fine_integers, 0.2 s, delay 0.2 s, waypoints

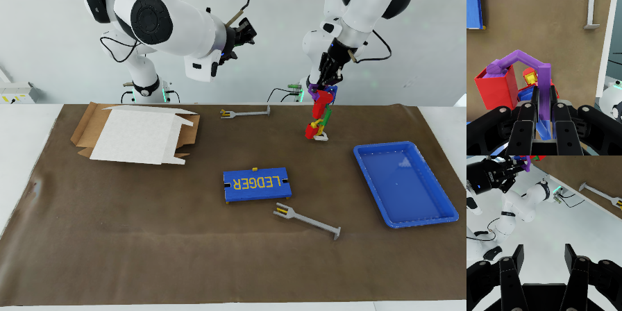R 398 1 454, -67 48 -57, 7 -72 -69, 56. L 323 277 267, 0 -19 -98, -100 -7 1, 14. Camera 1041 -46 876, -58 3 -82, 2 100 2
39808,101,45356,-22750,-4235,8376,5632,32266,27690,26723,21987,-20432,1947,1377

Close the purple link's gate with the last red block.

39832,134,45269,-22765,-4315,8357,5592,32663,21610,21286,21669,-20881,2429,0
